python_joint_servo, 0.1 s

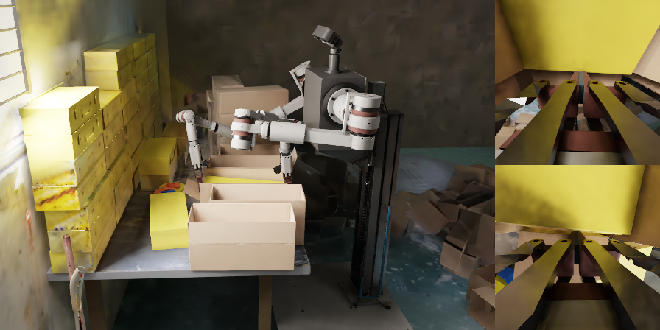R joints 150 -89 -113 -60 42 115 -150, 526 -111 131, -12 26 -96, 3 97 26, 0. L joints -3 106 19 -115 -84 60 -128, 151 -65 125, -11 -15 -98, -5 -99 16, 0. Camera 524 1775 922, -10 -93 -34, -99 11 0
right.servo_j([2.614, -1.547, -1.980, -1.044, 0.724, 2.015, -2.614])
right.gripper.move(0.000)
left.servo_j([-0.061, 1.842, 0.324, -2.009, -1.458, 1.051, -2.235])
left.gripper.move(0.000)

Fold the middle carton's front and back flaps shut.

right.servo_j([2.623, -1.547, -1.983, -1.026, 0.730, 2.017, -2.618])
left.servo_j([-0.051, 1.830, 0.321, -2.013, -1.452, 1.050, -2.238])
